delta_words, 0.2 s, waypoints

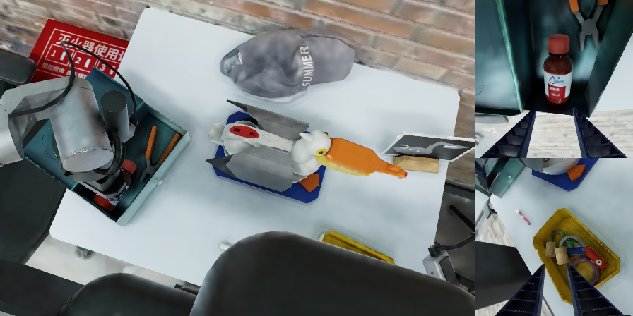R 257 787 -37, -68 64 36, 73 54 42, 33. L -276 785 142, -17 98 -13, 86 9 -50, 54. Camera 872, 0 97 26, 100 0 0

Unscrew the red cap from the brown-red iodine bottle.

R left 1 near 2 ccw 1 open 1 L down 1 tipaway 0 open 1
